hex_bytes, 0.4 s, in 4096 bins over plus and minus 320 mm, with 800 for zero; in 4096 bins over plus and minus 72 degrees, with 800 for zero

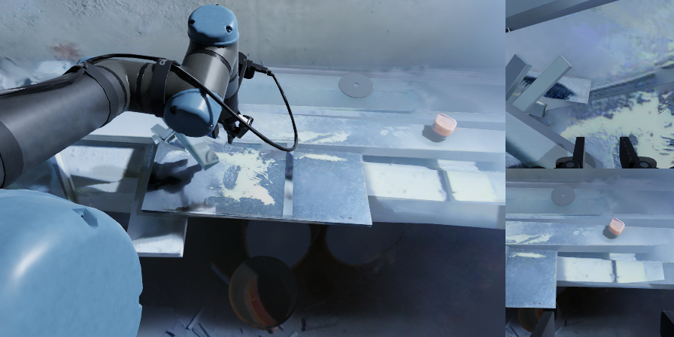R 372 341 288, 4 88 47, 100 -1 -6, 88. L -81 641 495, -3 99 11, 93 7 -35, 33. Camera 762, -2 85 53, 100 2 0

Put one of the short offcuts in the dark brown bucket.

80080080080080080000076A5B27817B27A59059EB
